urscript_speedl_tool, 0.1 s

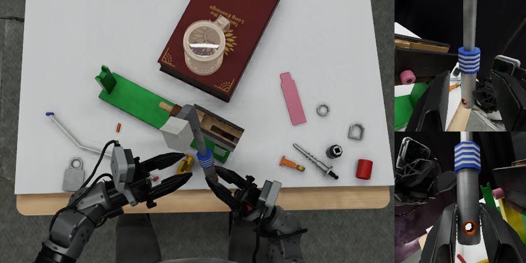R 30 805 69, -78 -30 55, 46 33 82, 21. L -26 762 80, 93 -4 38, 31 -49 -81, 39. Camera 952, 0 98 18, 100 0 0

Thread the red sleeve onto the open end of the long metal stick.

speedl(in_tool([0.000, 0.000, 0.000, 0.00, 0.00, 0.00]), a=5) # right
rq_move(255) # right
speedl(in_tool([0.000, 0.000, 0.000, 0.00, 0.00, 0.00]), a=5) # left
rq_move(134) # left
